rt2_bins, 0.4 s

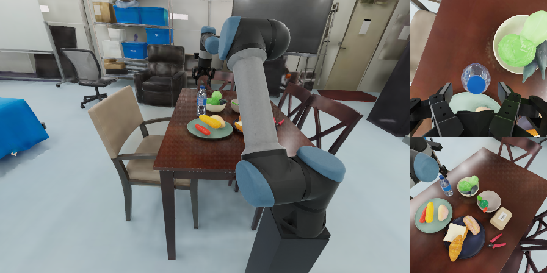R 773 308 221, 16 6 -99, 37 -93 0, 66. Camera -387 317 502, 87 -3 -49, -1 -100 5

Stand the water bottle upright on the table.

0 129 128 118 128 128 128 56
